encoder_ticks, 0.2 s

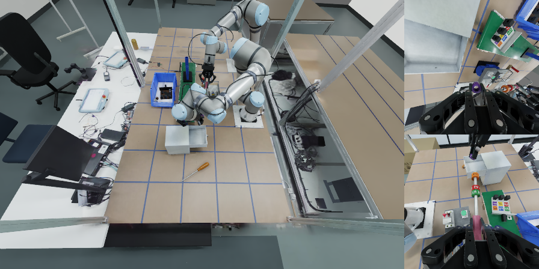R joints 132 -67 85 -133 -72 -36, 397 284 265, 7 49 -87, 99 -14 0, 20. L joints -46 -111 -79 -120 84 29, 431 565 257, -39 -51 -77, 37 -85 38, 24. Camera 461 1142 1032, -4 -49 -87, -100 0 5
3552,1289,3019,540,1230,1643,20,1526,790,1153,685,3007,2377,24

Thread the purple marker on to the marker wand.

3552,1289,3019,540,1230,1643,0,1540,734,1218,545,2956,2271,0
